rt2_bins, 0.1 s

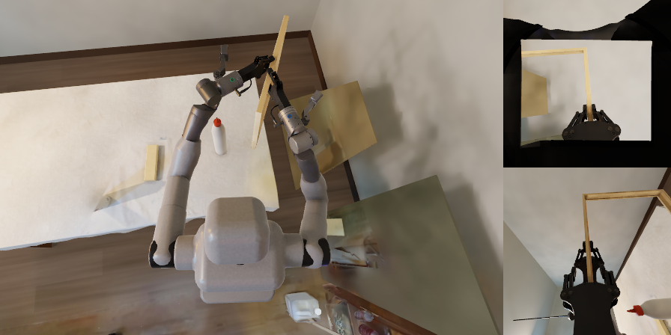R 569 -97 456, 91 41 1, 0 1 -100, 59. L 645 -108 451, 56 -83 0, 0 0 100, 12. Camera -3 9 1218, 31 -6 -95, -1 -100 6

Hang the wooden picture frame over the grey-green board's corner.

0 130 129 128 128 128 128 65 128 128 128 128 128 128 255
